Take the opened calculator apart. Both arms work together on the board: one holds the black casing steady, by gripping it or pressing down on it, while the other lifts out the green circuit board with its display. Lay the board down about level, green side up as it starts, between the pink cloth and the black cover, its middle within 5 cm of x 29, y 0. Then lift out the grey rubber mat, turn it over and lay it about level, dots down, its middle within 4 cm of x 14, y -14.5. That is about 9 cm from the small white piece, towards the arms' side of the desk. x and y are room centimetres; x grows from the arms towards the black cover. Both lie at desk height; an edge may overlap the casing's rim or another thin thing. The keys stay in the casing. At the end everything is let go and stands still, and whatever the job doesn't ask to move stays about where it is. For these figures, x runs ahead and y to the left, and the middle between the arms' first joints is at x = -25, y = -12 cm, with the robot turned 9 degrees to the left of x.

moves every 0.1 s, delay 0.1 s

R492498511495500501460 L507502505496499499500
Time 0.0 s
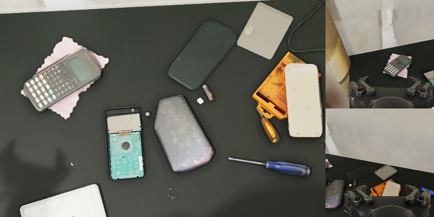C573 R577714307473554580594497534090e603653157 L415718296517558580598502478089e420677151

R485495521489500502460 L514504510491498499500
R467486540485498503460 L526504519487498499500e383441545
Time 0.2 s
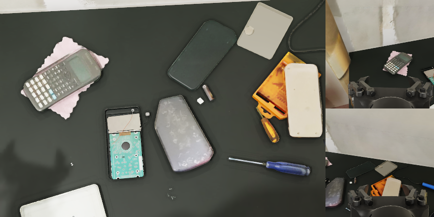C573 R575716309474562574595503531061e609657164 L417718298515562577598499481089e410673154

R457484552481497503460e603477633 L535513518481499499500
R445489554479494502460e599440668 L541521517477498499500e379431618
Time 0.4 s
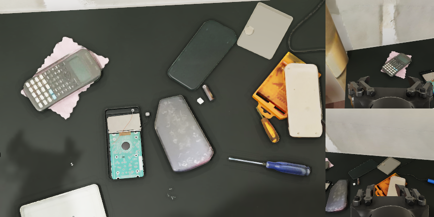C573 R569713318471568568595511529037e623657181 L422718303515568572599496483089e390664165

R440500552474494501464e571414689 L544525516475498500500e400433647
R432509549472495501479e536395698 L543528514475497502500e425364703
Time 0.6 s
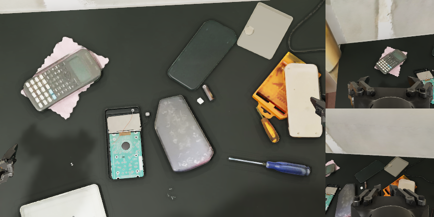C573 R561712325467574559594519529006e636647206 L431721307518575564598490485089e372652186

R429515546471495500494e497386695 L536531512475496504500e473338722
R426525540472496499500e464396679 L524538507475493508500e516362705
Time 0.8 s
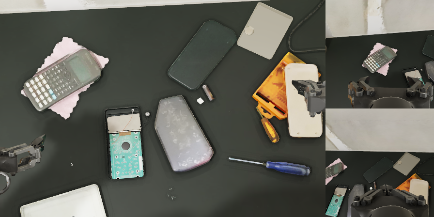C573 R550714331463581546592527527000e640633233 L441723309522580556598485484089e363634214

R424531536475497499500e440418658 L524541509477491510500e546408677
R423538527479497499500e428448632 L535540511482494508500e558457642
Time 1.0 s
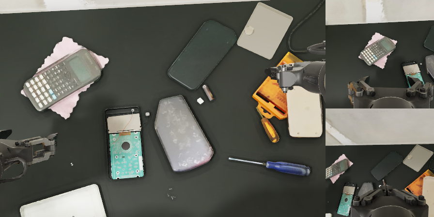C573 R538718338462587532592532522000e632619259 L443731310513589543599488494089e367617245

R424541518484497500500e428479603 L541534510487497505500e553495598
R434543505489497501500 L534530506491497503500
